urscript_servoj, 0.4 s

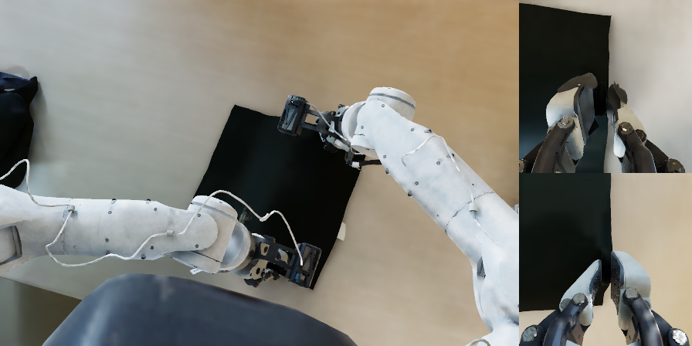R joints -2 -68 -21 -63 -31 -30 33, 535 -75 72, 21 32 -92, 98 -8 19, 8. L joints 39 -61 -6 -108 46 -18 -55, 240 -43 72, -5 -49 -87, -100 9 1, 9. Camera 193 -25 1025, 22 6 -97, 25 -97 0
servoj([-0.0426, -1.1890, -0.3596, -1.0974, -0.5372, -0.5240, 0.5820]) # right
rq_move(237) # right
servoj([0.6744, -1.0583, -0.1109, -1.8895, 0.8071, -0.3131, -0.9524]) # left
rq_move(237) # left

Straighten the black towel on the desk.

servoj([0.1003, -1.0692, -0.2363, -1.3130, -0.4004, -0.5860, 0.8113]) # right
rq_move(255) # right
servoj([0.5814, -1.0703, -0.2393, -2.1037, 0.6094, -0.1890, -1.1981]) # left
rq_move(255) # left
